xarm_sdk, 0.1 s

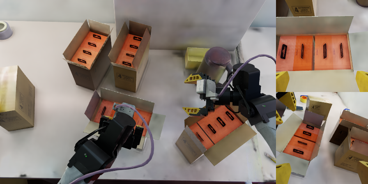R 349 -54 375, 21 91 -35, 95 -10 31, 84. L 268 155 309, 68 -20 -71, -29 -96 -1, 84. Camera -1 129 1022, 48 -3 -87, 0 -100 3
right.set_servo_cartesian([348.7, -53.6, 374.6, 138.7, -61.9, 122.0])
right.set_gripper_position(755)
left.set_servo_cartesian([268.0, 154.5, 308.9, -179.3, -44.9, -17.4])
left.set_gripper_position(757)

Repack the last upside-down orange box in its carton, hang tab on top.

finish()
